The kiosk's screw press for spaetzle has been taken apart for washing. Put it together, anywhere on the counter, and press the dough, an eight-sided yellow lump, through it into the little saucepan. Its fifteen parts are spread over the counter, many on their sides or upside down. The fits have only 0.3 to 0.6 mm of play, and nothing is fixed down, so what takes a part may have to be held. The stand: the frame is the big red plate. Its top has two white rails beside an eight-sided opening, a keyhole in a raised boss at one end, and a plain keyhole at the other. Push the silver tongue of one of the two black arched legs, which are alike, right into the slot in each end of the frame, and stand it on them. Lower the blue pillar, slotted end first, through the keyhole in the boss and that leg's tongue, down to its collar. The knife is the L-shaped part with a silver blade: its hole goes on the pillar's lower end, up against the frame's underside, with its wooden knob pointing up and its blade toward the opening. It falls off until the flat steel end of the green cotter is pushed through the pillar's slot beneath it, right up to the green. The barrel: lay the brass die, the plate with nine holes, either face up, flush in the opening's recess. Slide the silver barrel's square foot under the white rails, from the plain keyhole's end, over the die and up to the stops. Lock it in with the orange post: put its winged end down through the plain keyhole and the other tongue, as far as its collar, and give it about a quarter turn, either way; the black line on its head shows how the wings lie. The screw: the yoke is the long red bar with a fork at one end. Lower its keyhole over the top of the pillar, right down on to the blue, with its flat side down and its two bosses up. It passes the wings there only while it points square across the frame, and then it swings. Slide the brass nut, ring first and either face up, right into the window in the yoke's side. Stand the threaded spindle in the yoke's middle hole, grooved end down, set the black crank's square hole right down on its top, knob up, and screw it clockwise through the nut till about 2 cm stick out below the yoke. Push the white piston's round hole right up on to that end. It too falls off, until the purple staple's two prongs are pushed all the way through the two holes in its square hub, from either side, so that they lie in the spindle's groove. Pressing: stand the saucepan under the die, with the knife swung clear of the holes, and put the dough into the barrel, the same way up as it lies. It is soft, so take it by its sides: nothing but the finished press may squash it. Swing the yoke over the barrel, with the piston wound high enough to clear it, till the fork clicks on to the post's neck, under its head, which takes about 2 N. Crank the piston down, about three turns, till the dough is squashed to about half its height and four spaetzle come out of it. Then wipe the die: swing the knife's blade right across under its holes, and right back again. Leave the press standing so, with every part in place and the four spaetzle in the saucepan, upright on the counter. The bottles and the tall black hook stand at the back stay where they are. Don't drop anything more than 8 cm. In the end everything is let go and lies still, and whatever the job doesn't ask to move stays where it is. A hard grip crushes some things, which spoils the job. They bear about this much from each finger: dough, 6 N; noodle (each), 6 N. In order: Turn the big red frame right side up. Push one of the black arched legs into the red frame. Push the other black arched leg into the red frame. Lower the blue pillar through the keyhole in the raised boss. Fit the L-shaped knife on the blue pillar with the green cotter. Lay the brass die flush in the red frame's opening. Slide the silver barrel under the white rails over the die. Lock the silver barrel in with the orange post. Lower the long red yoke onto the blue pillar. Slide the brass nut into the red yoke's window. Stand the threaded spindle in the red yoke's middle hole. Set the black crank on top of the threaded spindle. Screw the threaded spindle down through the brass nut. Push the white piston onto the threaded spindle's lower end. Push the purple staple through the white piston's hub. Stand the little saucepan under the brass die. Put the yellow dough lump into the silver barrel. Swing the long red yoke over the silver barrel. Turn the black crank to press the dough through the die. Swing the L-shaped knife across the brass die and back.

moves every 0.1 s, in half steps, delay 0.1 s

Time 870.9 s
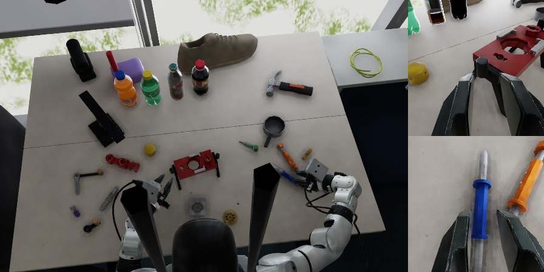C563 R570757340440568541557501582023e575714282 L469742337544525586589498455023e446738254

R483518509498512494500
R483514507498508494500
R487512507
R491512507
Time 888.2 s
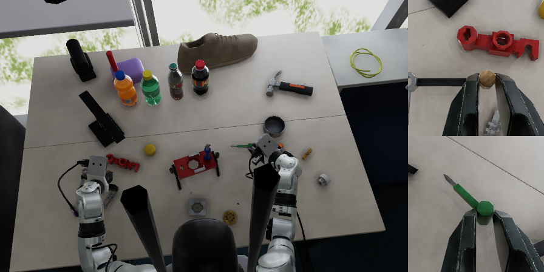C563 R533752366437553556564495577014e551728294 L427747341510576565598503481013e429721273

R448506474501444512490 L636476430494550500490
R458506477499464508490 L642482424498550494490
R471504484500480506490 L646482423503552492490
R485500491500492504490 L650488425505552488490
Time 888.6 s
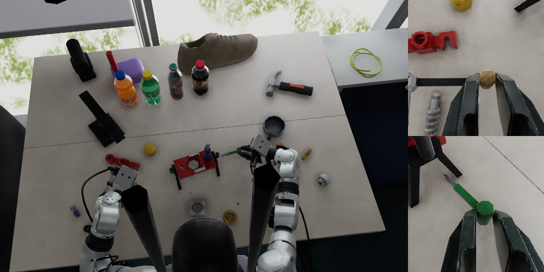C563 R525753362422550538542497591014e552722299 L451744328530577557588501452014e429722271

R488496497 L650490427507550490490
R494496500 L653500435503546488490
R494496502 L657504437501546488490
R496496502 L644510454499538490490
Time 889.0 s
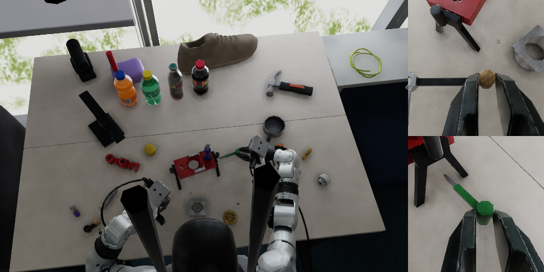C563 R525753361422550537541497591014e552722299 L476743319547572550571502430014e433725273

R496496502 L627516465498530494490
R498496502 L616522480494524496490e544506551
R498496502 L607524492494520498490e544500549
L598530507494514498490
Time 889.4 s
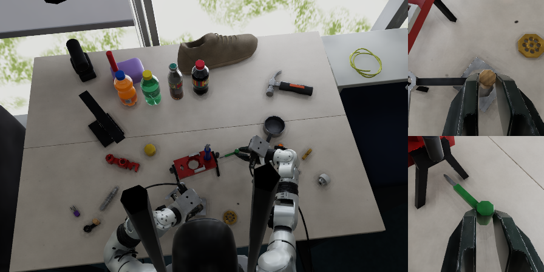C563 R524752361421549537541497591014e551722299 L496745316557571542558502418014e442728282

L591532519496508498490
L578534536498504500490
L571532543500504500490e537482541
L555528548e525476536
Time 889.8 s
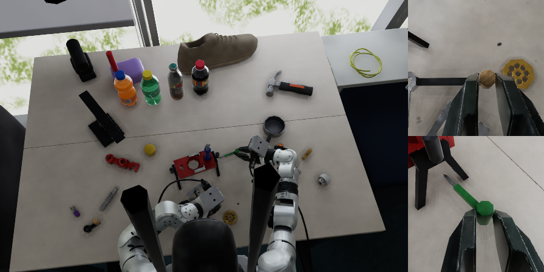C563 R524752362421549537541498591014e552722299 L510750320558571539554501416014e450728289

Re510494499 L547524546
Re510494499 L527518542
L519508542
R502506498 L503500538
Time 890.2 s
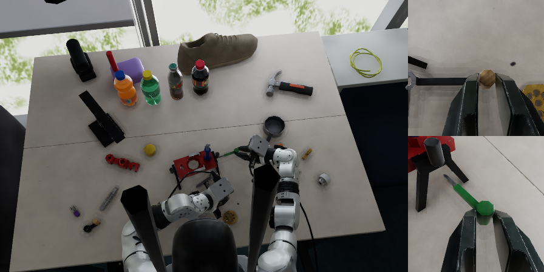C563 R523752362420548536540497592014e552721299 L515755327558572538553501415014e452724293

R506506498 L493496540
R506504498 L487492537
L485490539
L487488535
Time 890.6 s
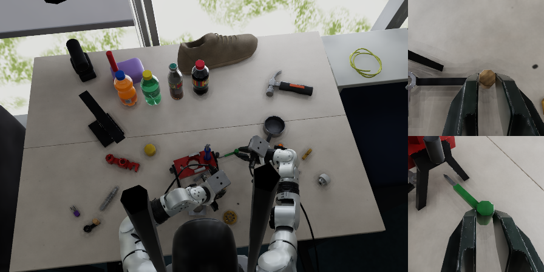C563 R524752361421549536541498591014e553722299 L511756333558572537554501416014e450722295

L490488533
L498488522
L505488514
L507488509
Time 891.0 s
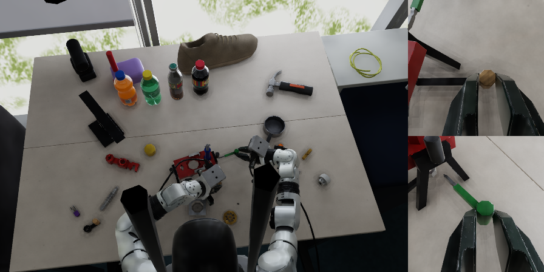C563 R524752361421549537541498591014e553722299 L510756336558572537554500416014e449720296

L507488509
L510486507
L508486507
L508488507
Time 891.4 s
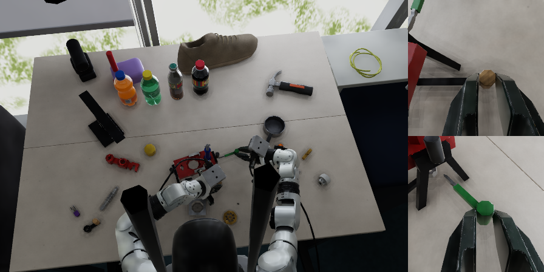C563 R524752361421549537541498591014e553722299 L510756336558572537554500416014e450720296

L506492504
L504496502
hold
hold
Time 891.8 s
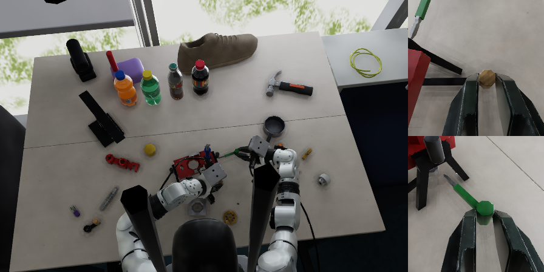C563 R524752361421549537541498591014e553722299 L511755337559571538554500416014e450720296

hold
hold
L500494500498502500490
L500490500496500498490
L500492498
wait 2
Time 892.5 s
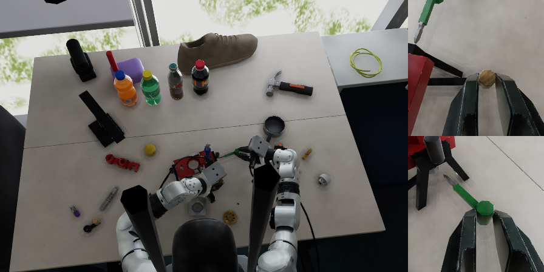C563 R524752361421549537541498591014e553722299 L511753337560571537554499416014e450719296

hold
hold
L502494500500496500490
L504486502500492500490
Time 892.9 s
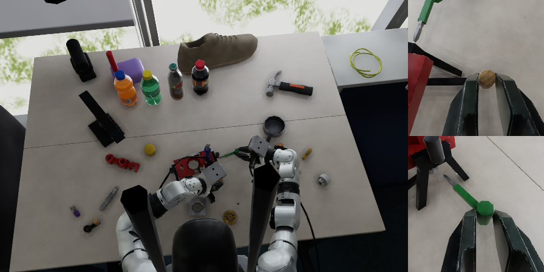C563 R524752361421549537541498591014e553722299 L511753337560571538555499416014e451720297

L508482505500484500490
L510482507498480500490
L509482511498478500490
L507486509498476500490
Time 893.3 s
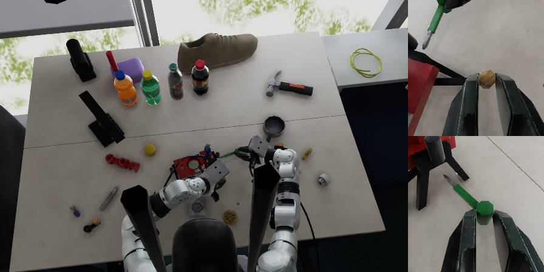C563 R524752361421549537541498591014e553722299 L513749338556571544563499422014e454721297

L505490508498478500490
L504492506498482500490
L500498504498490500490
hold
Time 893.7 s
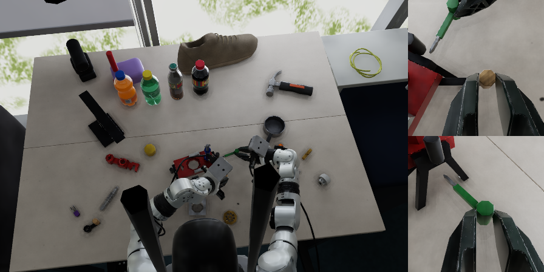C563 R524752361421549537541498591014e553722299 L514747339551571549570498429014e458722297

hold
hold
hold
hold
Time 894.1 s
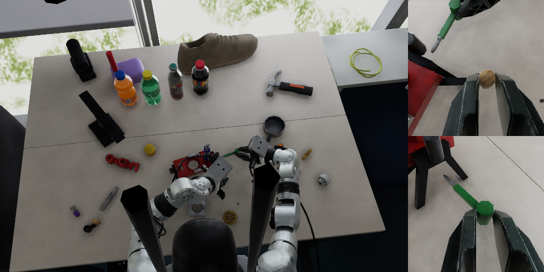C563 R524752361421549537541498591014e553722299 L514747339551571549571498430013e459722297

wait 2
R490502497
R482502497498500502490
R474500496496498504490
R470500494496498504490
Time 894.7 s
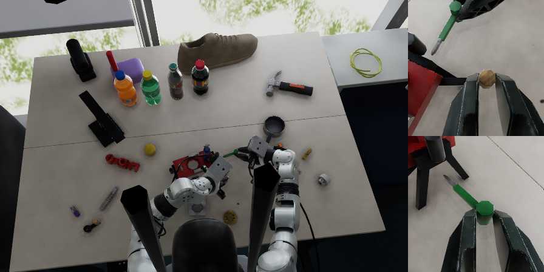C563 R522752361421549536541499591014e552723298 L514747340551571549571498430013e459722297

R478500494
R480498497
R482498497
R478500494
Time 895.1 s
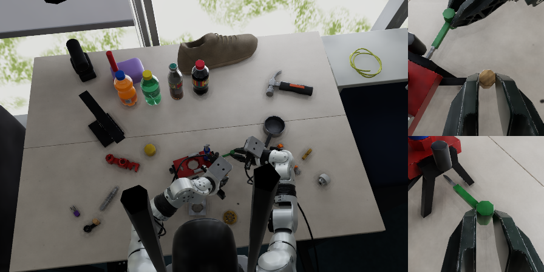C563 R520752360420549536541500591014e552724298 L514747340551571549571498430013e459722297

R479498492
R478498494
R482498497
R488500497
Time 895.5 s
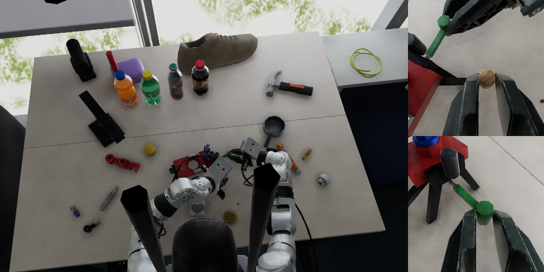C563 R517752359420548536541500591014e551726296 L514748340551571549571498430013e459722297

R494502498
R494502498
R494502500
R496502500
